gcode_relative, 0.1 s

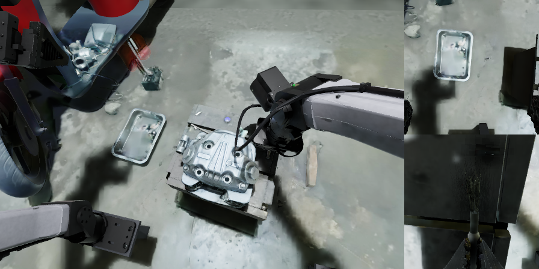R 294 -93 329, 11 3 -99, -8 -100 -4, 7. L 271 359 620, 47 0 -88, 0 -100 0, 94. Camera 56 -19 849, 41 20 -89, 21 -97 -12

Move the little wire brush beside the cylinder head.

T1 G91 G1 X-0.3 Y0.6 Z0.4 A0.0 B0.1 C-0.1 S24.5
T2 G91 G1 X2.8 Y3.5 Z-8.1 A-0.4 B0.0 C-0.2 S54.0
